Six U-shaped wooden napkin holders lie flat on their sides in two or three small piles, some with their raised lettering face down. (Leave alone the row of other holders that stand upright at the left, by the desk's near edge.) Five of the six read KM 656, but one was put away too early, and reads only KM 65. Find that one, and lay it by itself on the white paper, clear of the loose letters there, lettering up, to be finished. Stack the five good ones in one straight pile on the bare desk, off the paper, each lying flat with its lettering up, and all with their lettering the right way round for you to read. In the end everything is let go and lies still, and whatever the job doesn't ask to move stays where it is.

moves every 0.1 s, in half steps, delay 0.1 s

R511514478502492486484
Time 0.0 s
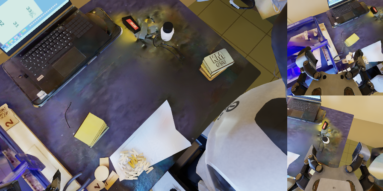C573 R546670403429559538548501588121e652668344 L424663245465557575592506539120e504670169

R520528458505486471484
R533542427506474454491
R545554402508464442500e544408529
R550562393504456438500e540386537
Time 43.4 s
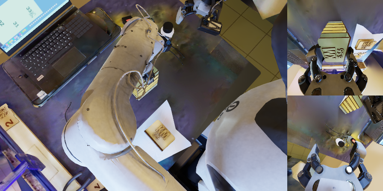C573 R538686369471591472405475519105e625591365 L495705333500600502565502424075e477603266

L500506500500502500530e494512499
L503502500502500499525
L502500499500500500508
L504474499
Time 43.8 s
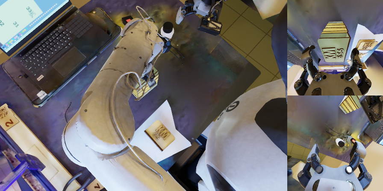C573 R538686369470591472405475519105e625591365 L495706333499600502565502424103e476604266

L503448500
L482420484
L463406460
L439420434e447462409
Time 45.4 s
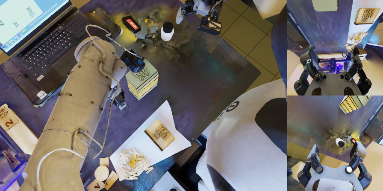C573 R538686369470591472405475519105e625591365 L472683306499600502565502424104e461593233

hold
hold
hold
hold
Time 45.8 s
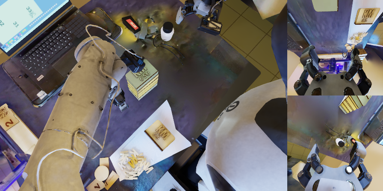C573 R538686369470591472405475519105e625591365 L472683306499600502565502424104e461593233

hold
hold
hold
hold
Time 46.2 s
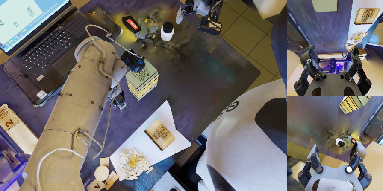C573 R538686369470591472405475519105e625591365 L472683306499600502565502424104e461593233

done
